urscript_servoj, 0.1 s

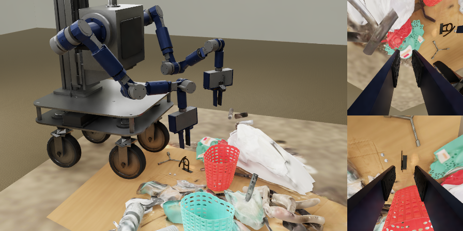R joints -59 111 41 -51 9 83 -104, 343 20 139, 7 2 -100, 42 91 5, 34. L joints -115 -108 112 -93 6 122 14, 441 249 290, 0 0 -100, -62 -79 0, 20. Camera 898 -1678 939, -32 88 -34, 94 34 0
servoj([-1.0324, 1.9341, 0.7121, -0.8840, 0.1489, 1.4416, -1.8182]) # right
rq_move(155) # right
servoj([-2.0046, -1.8805, 1.9541, -1.6205, 0.1133, 2.1363, 0.2437]) # left
rq_move(196) # left

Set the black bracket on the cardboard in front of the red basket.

servoj([-1.0401, 1.9360, 0.7041, -0.8700, 0.1274, 1.4271, -1.8015]) # right
rq_move(154) # right
servoj([-2.0090, -1.8832, 1.9543, -1.6127, 0.1125, 2.1322, 0.2419]) # left
rq_move(195) # left
